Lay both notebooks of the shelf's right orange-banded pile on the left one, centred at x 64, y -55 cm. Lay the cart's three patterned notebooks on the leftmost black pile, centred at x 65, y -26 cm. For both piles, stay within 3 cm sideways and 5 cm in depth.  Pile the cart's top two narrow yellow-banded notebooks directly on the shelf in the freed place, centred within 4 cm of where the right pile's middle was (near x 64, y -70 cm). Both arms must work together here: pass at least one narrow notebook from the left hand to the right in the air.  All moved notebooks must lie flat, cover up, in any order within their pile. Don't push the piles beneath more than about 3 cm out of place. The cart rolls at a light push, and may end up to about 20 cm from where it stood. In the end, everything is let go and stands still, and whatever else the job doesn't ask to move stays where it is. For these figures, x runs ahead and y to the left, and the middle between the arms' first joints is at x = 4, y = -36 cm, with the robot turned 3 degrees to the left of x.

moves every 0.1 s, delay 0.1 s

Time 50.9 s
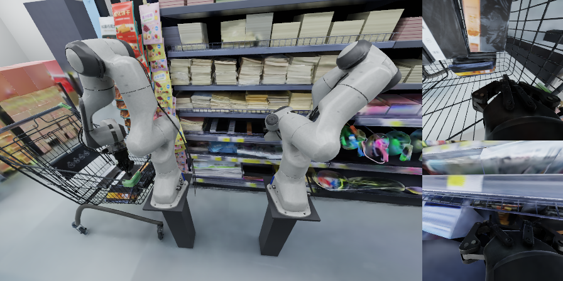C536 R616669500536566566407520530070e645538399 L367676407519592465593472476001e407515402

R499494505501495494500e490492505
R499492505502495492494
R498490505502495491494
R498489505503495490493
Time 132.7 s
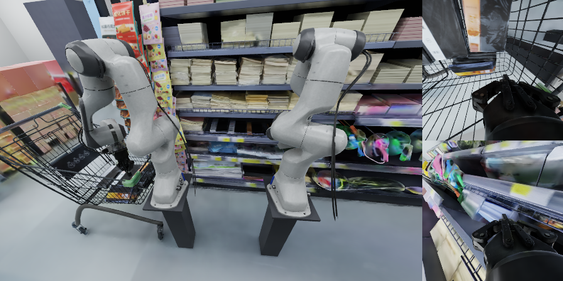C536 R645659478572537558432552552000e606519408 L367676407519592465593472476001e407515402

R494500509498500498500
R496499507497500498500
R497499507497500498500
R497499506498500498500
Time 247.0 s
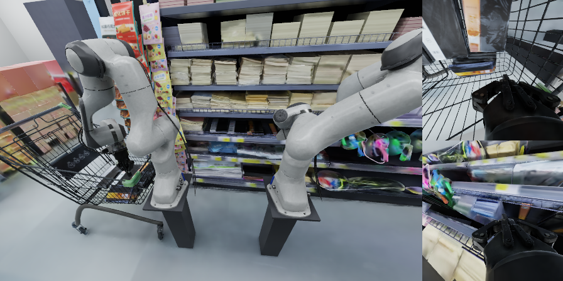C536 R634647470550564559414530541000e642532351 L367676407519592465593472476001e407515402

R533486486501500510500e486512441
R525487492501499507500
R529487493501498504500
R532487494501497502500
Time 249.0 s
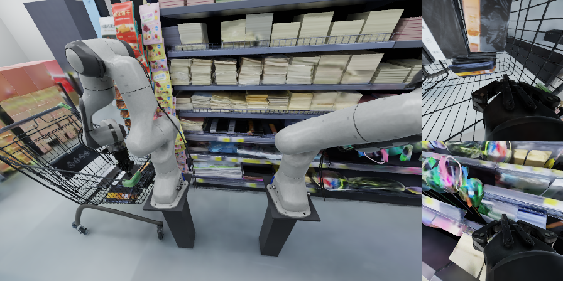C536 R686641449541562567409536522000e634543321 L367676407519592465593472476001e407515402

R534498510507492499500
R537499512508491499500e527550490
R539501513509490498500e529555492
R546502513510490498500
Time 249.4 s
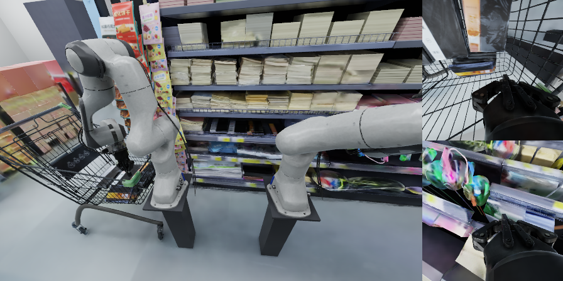C536 R697641449538559571409538517000e639551319 L367676407519592465593472476001e407515402

R536502513509492499500
R537504514510492499500
R539504516510491499500e530549509
R543505515510490498500
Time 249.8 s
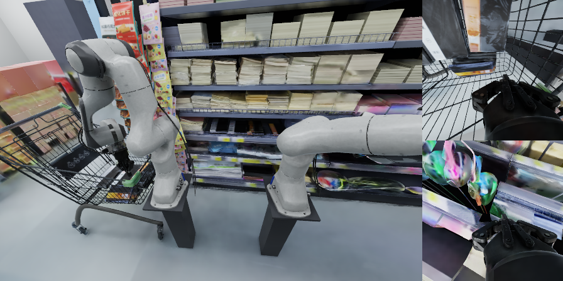C536 R707642449535553577409540513000e645561319 L367676407519592465593472476001e407515402

R538505514509492498500
R534505515509493499500
R529505515508494499500
R527504514507494499500
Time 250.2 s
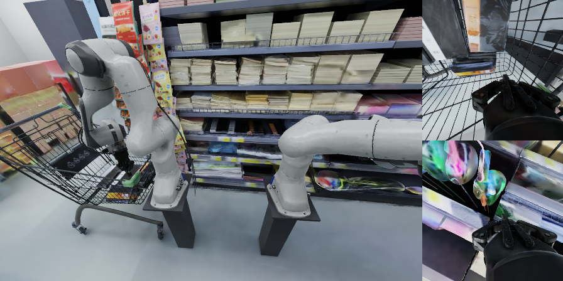C536 R717644450531549582409541510000e651569322 L367676407519592465593472476001e407515402

R524503513506495499500
R521503513506495499500
R517502512505496500500
R515502511505496500500
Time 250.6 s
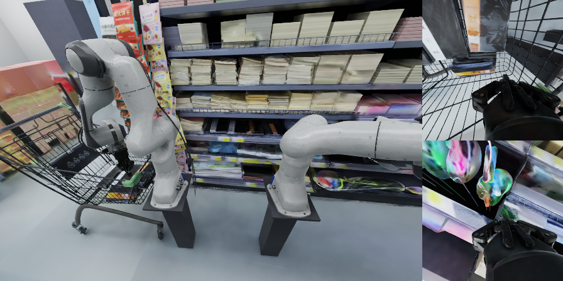C536 R723645451529546584410542508000e655573326 L367676407519592465593472476001e407515402

R514502510505497500500
R513502509505497500500
R513503509504497500500e511512516
R510502509504497500500e510509514
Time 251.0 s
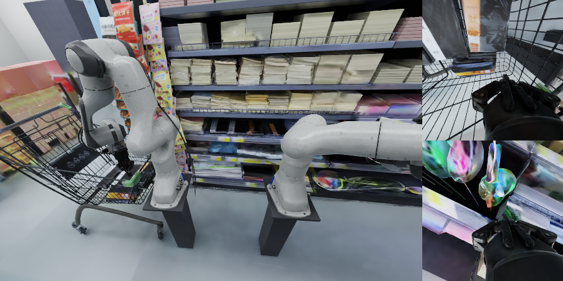C536 R726645452527544585410543507000e657575328 L367676407519592465593472476001e407515402

R507501509503498500500
R504500508503498500500
R503499507503498500500
R503499506503498500500
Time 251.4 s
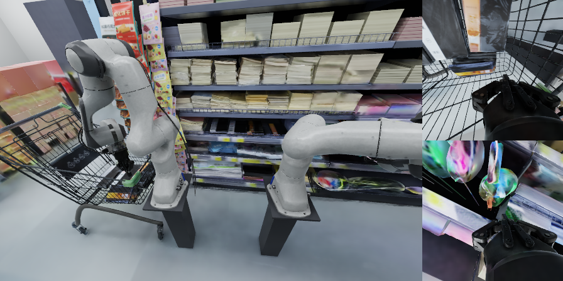C536 R726646452527544586410543506000e658576330 L367676407519592465593472476001e407515402

R504499506
R503500506
R502500505
R501500503
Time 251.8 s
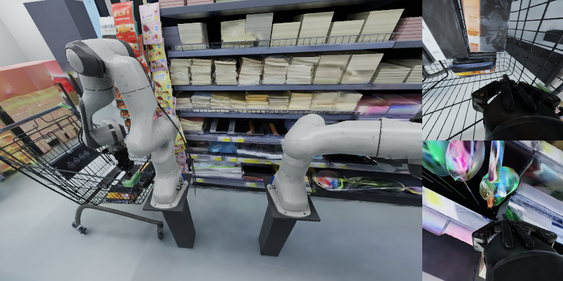C536 R727646454526542587410543506000e659576331 L367676407519592465593472476001e407515402

hold
hold
hold
hold
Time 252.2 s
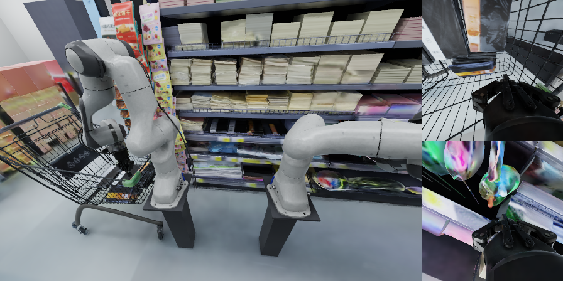C536 R728646454525541588410543506000e660578332 L367676407519592465593472476001e407515402

hold
R502506506503501504500
R505513513506501508500
R507519520509500510500
R508522527510500511500
R508520531509500510500
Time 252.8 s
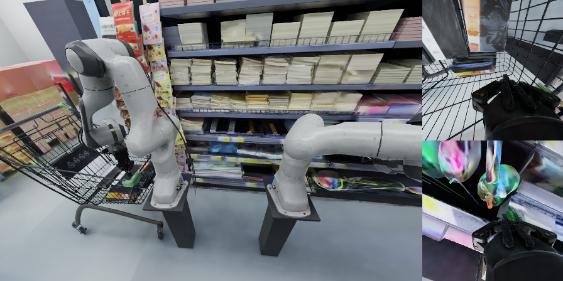C536 R729650458522537590407535509000e662584336 L367676407519592465593472476001e407515402

R508517532507500509500
R508512529505500508500
R508508526504500507500
R508505523503500506500
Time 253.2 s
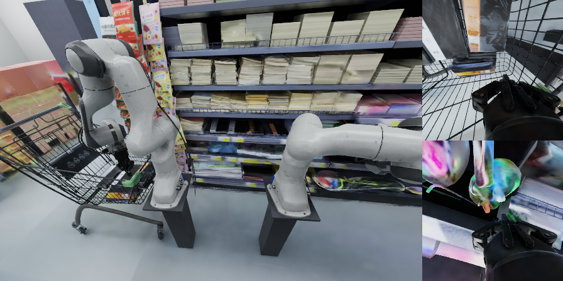C536 R730654466520533592405530509000e665591343 L367676407519592465593472476001e407515402

R507504521502500505500
R506503520501500504500
R505503518501500504500
R505502515501500504500
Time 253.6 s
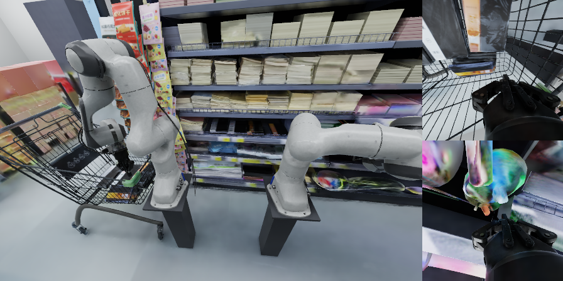C536 R731655472518532593404528509000e667594349 L367676407519592465593472476001e407515402

R504501510501501504500
R504501509500501504500
R503501508500501504500
R503501509500500503500
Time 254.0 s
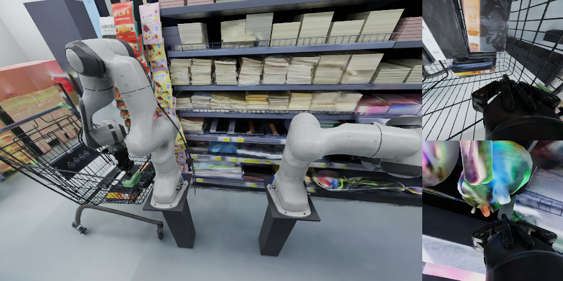C536 R732656475518531593404527509000e668595353 L367676407519592465593472476001e407515402

R502501511500500503500
R502501510500500503500
R502500507500501503500
R502500504500501503500
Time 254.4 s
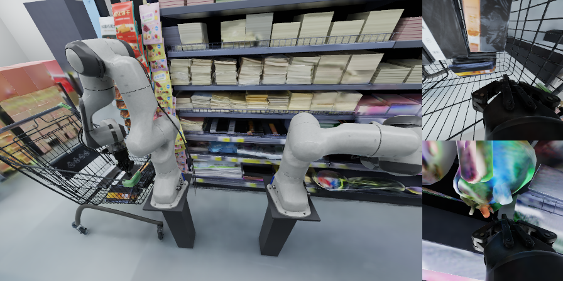C536 R732656477517531593404527509000e668596355 L367676407519592465593472476001e407515402

R502500502500501503500
R502500501500501503500
R502499501500501503500
R501499502
